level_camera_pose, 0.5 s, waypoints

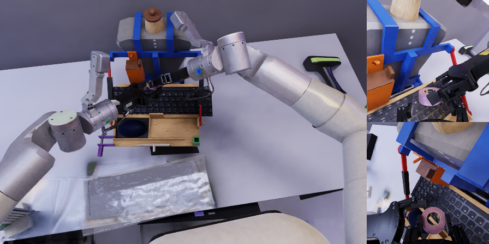R -70 630 391, -73 67 14, 63 58 52, 40. L -96 631 373, 64 38 67, 77 -36 -53, 61. Camera 848, 0 92 39, 100 0 0
R482657348427567514563558552040 L476658343564538567577464447061

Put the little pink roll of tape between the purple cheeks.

R482657348427567514563558552000 L479660346565537567576465446061
